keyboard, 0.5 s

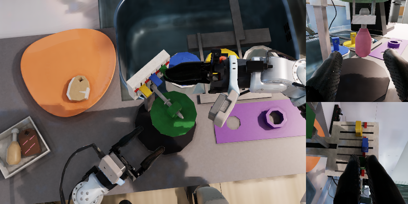R 34 536 197, -99 12 5, -12 -99 1, 8. L -12 705 102, 74 -11 66, 66 -1 -75, 53. Camera 803, 0 97 26, 100 0 0

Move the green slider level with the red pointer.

R> a1 z11
